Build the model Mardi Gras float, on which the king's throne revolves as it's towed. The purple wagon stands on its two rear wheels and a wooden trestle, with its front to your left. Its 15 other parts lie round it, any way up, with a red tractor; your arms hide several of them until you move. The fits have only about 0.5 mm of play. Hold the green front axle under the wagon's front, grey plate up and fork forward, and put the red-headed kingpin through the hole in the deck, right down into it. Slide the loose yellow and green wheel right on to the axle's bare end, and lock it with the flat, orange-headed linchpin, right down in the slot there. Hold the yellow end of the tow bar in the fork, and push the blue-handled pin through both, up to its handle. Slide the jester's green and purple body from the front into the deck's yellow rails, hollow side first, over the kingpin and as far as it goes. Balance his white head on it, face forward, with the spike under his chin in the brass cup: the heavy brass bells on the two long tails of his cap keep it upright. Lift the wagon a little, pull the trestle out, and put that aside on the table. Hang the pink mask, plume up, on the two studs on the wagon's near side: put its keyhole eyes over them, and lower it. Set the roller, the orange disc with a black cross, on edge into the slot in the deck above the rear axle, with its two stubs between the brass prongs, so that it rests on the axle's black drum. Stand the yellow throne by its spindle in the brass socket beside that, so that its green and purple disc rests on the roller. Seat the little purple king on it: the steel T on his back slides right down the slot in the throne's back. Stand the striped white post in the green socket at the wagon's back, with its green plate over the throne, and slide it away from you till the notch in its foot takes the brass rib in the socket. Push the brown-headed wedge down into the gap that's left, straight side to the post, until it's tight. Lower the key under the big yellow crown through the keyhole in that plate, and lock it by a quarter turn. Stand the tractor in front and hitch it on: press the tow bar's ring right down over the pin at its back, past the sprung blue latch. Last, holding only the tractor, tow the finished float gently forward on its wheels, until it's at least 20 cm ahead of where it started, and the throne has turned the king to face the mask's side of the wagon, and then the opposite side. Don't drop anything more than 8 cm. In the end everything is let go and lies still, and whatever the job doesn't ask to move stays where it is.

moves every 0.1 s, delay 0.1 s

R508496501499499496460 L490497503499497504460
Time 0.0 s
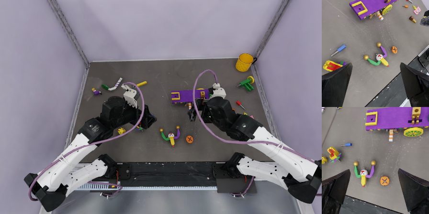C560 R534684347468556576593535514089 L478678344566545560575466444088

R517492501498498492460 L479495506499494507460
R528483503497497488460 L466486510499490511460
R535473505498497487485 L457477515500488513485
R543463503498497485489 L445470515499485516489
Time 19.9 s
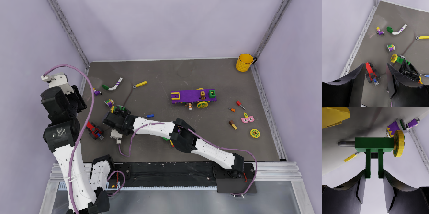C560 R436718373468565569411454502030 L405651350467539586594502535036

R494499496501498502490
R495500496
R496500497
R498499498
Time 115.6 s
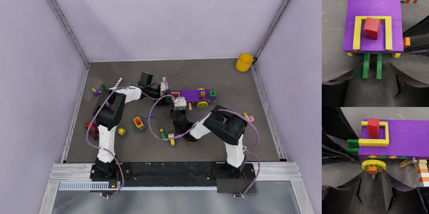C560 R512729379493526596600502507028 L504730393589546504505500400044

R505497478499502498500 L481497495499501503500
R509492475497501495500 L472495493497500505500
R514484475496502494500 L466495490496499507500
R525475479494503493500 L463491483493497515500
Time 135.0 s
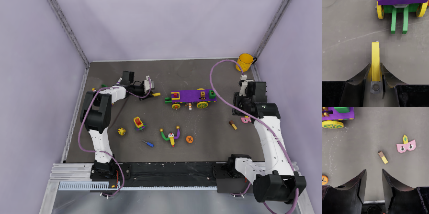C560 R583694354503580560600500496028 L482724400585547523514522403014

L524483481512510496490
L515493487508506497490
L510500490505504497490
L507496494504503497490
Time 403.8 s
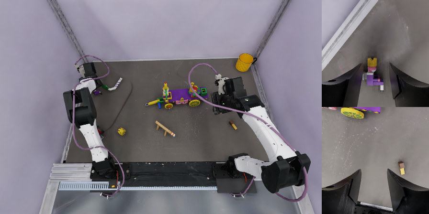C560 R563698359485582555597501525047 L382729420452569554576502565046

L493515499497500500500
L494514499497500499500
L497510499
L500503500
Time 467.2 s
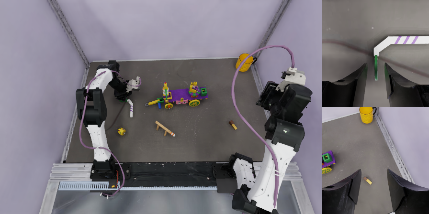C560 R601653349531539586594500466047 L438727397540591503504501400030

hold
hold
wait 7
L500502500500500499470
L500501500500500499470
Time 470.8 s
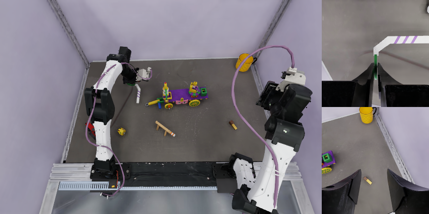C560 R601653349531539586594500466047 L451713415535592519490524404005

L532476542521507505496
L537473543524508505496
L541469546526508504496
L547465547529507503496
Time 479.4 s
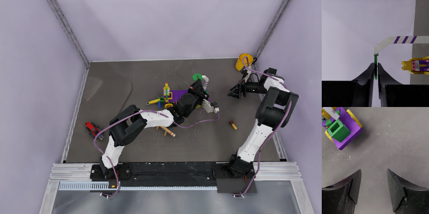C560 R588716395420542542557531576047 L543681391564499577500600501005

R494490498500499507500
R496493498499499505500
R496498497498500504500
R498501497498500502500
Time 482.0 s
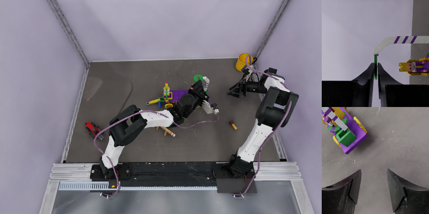C560 R586713395417537542554534577047 L544683390567501574499600500005

L498495489501505500496
L498494490501504500496
L497494491501504500496
L497494491501504500496
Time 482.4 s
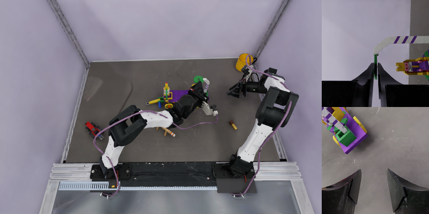C560 R586713395417537542554534577047 L544684389569501573498600500005

L497494491500503500496
L497494492500503500496
L498494494
L500495496
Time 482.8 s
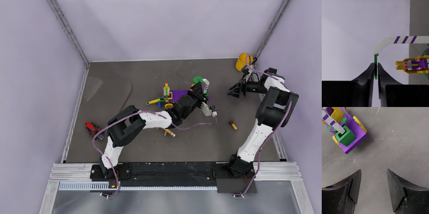C560 R586713395417537542554534577047 L544683388570501572498600500005

L500497498
hold
hold
hold
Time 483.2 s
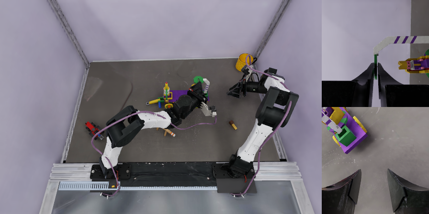C560 R586713395417537542554534577047 L543682387571501571499600500005

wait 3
L501500499
L501501499501500499496
L501502498
L501503498
L502503498
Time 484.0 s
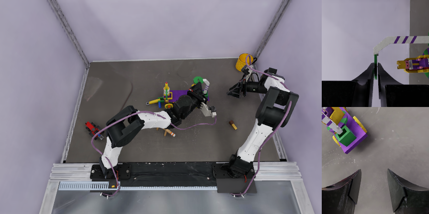C560 R586713395417537542554534577047 L543683387571502571498600500005

L502503499
L502503499
L502505500
L502507500
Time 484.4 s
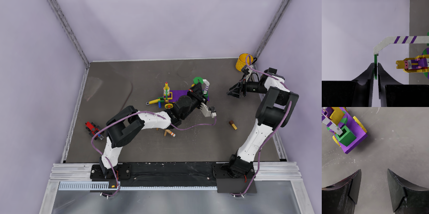C560 R586713395417537542554534577047 L543683386571501570498600500005

L502509500
L502510500
L502510500
L503510500
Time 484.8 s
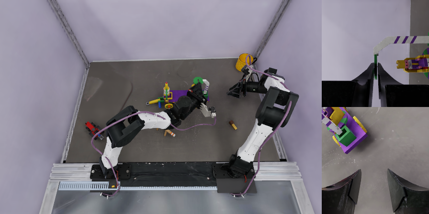C560 R586713395417537542554534577047 L543683386571500570499600501005

L503510500
L503510500
L503510500
L503510501
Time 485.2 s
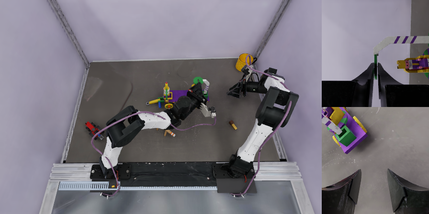C560 R586713395417537542554534577047 L543683386571499570500600501005

L502510501
L500507501
L500503501
hold
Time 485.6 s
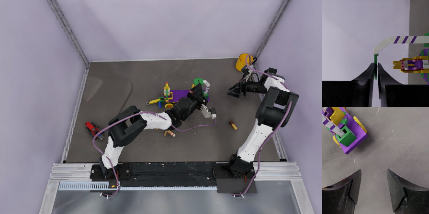C560 R586713395417537542554534577047 L544685386571500570499600501005

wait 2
L499501501
L500502500
L500505500
L500508500
L500509500
L499509500
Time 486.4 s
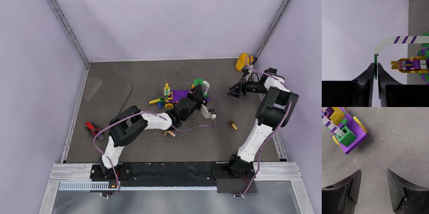C560 R586713395417537542554534577047 L544687386571500570499600501005

L500508500
L499508500
L500509500
L499510500
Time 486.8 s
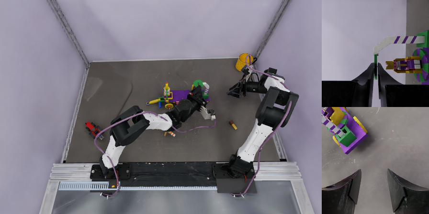C560 R586713395417537542554534577047 L544689386571500570499600501005

L500506500
L499503500
hold
hold
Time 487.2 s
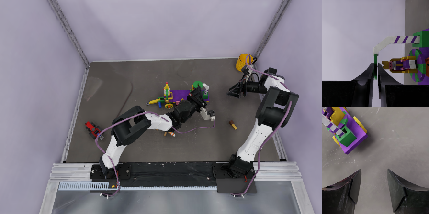C560 R586713395417537542554534577047 L544691386571500570499600501005

hold
L499501503
L498501506
L498501508
L498501509500499501496
L499501509
L499501511
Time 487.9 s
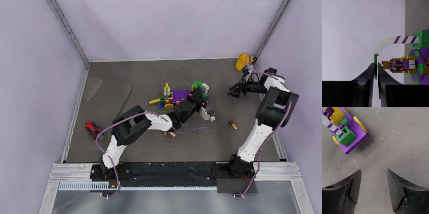C560 R586713395417537542554534577047 L544691386571500570499600501005

L499500510
L499500510
L499500510
L499500510
L499500509
L499501508
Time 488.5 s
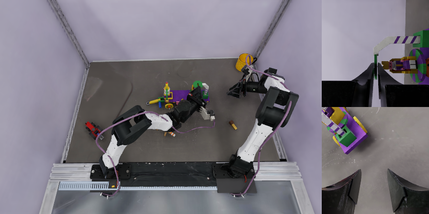C560 R586713395417537542554534577047 L544691387571499570500600501005

L500501505
L500501502
L499501502
L498501502
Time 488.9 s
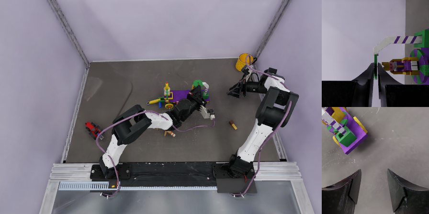C560 R586713395417537542554534577047 L544691388571500570499600501005

L498501502
L498501502
L498501502
L498501501
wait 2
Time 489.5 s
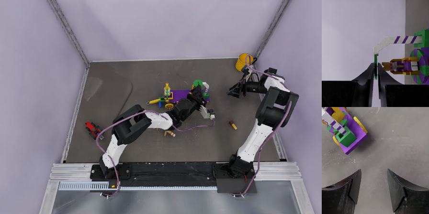C560 R586713395417537542554534577047 L544691388572500570499600501005

hold
R499500496496500498494 L501501500500500500514
R497500493493500497494 L504501498500501500513
R496499489490500494500 L504501498500501500511
R495497486488500493500 L506498496
R494495482485500489500 L507495494
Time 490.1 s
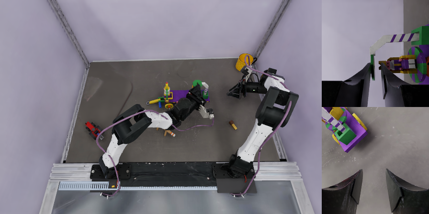C560 R586715393418541540555537575042 L543693390571502571497600500017

R493492479483501487500 L507494493501502498500
R495490472480502481500 L507495493501502498500
R497490467477502477500 L507495493501502498500
R501495458474503470500 L503497492
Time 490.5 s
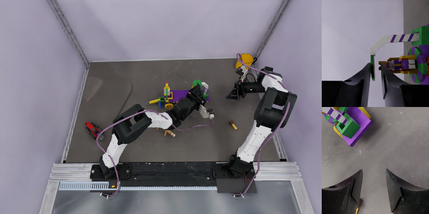C560 R584715389422553534558541570042 L543693390571502571496600500017

R505500451471505464500 L499498491500501499500
R511504447472507459500 L497498488
R516508444473508457500 L494498485499501500500
R521511445477509456500 L491498482
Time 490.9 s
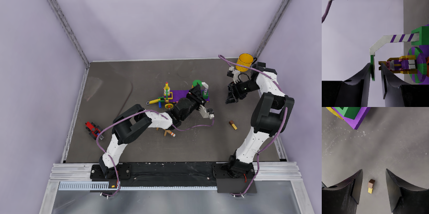C560 R583714377445582518572535561042 L543693390571502571497600500017

R526513449481510455500 L488499481498502501500
R526514457487509460500 L486500481497501501500
R525512466493508464500 L486501480496501501500
R521511479498506472500 L484502480493500501500
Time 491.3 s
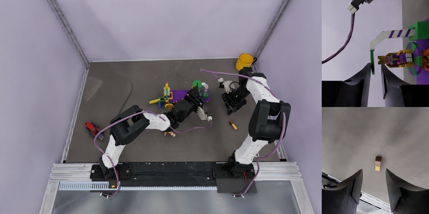C560 R585718363475597503582519553042 L541693387571503570496600500017

R517511488501504478500 L482503480490500501500
R511511496502502486500 L478504484487498500500
R507511499502502491500 L475502488485496498500
R506505500501501495500 L473499490484495496500
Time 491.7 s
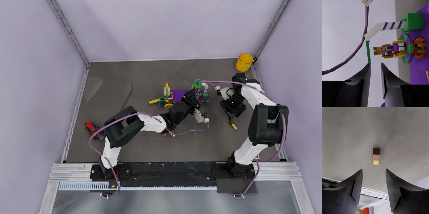C560 R588723356496600500586504551042 L536695384570510571493599492017

R505501500501501496500 L471499491483494495500
R505498500501501496500 L468502492481493495500
R505498500500501496500 L465504493480492495500
R505498499500501496500 L459507494479490495500
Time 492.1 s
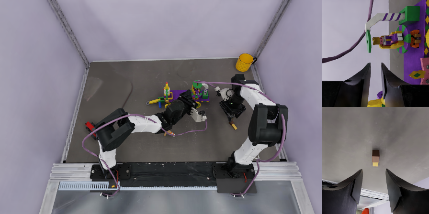C560 R588724356497600500586503551042 L531693382568516572497598481017

R504498499500501496500 L456509493478489495500
R504498499500501496500 L452511491476488494500
R504498499500501497500 L450512489475487494500
R503499499 L445514486473485493500
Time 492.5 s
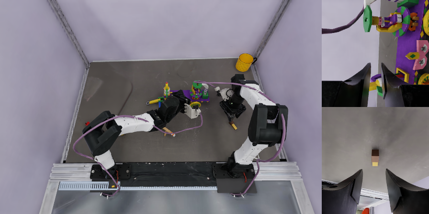C560 R588724356498600500586502551042 L519693382561527574505592462017

R502499500 L442516484471483492500
L438518480470481491500
L435520477468479491500
L431522473466477489500
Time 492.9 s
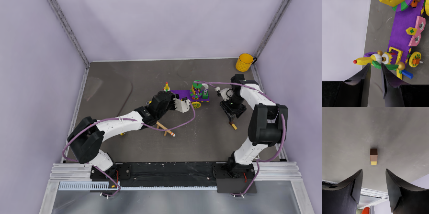C560 R589724356500600500587500550042 L503692380552539576521580444017

L430522470465475488500
L429520467465473486500
L432518465466473484500
L440514466470474484500
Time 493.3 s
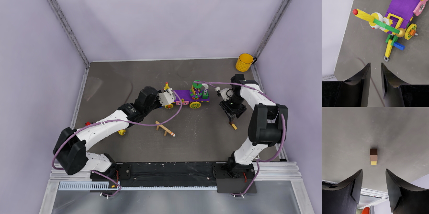C560 R589724356500600500587500550042 L485693377539553575542563434017

L447510469473474484500
L457507471476477484500
L463505473479478485500
L469504475482480486500
